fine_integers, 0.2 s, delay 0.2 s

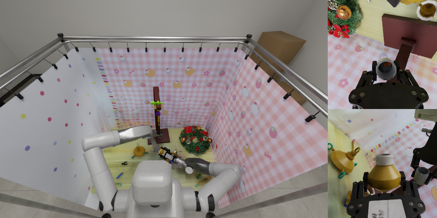R 371 -15 156, 43 89 15, 46 -36 81, 57. L 487 -5 224, 43 -37 -82, -4 91 -42, 31. Camera -113 -31 1173, 69 0 -72, 0 -100 1
37062,-1532,15618,-9978,-17084,-22901,5694,48690,-486,22382,-1799,26453,-5742,3070

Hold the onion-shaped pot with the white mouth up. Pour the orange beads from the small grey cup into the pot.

37868,-285,16044,-12346,-14225,-21106,4516,48682,-466,22390,-1797,26451,-5742,1892
